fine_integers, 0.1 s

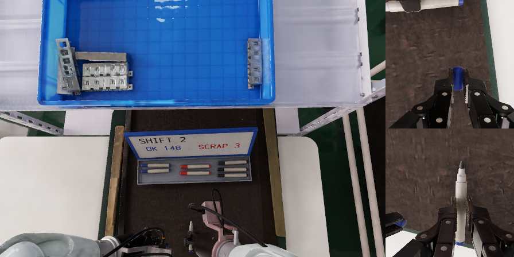R 297 56 74, -2 38 -93, 2 -93 -38, 10. L 258 141 80, -11 -40 -91, -99 8 9, 10. Camera 452 25 871, 22 6 -97, 5 -100 -5
29679,5565,7401,-27530,-277,175,975,25832,14068,7980,18942,-20080,3086,955

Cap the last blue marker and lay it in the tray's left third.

29961,5489,10715,-26559,-1078,463,0,26918,14410,10806,19848,-18179,4274,0
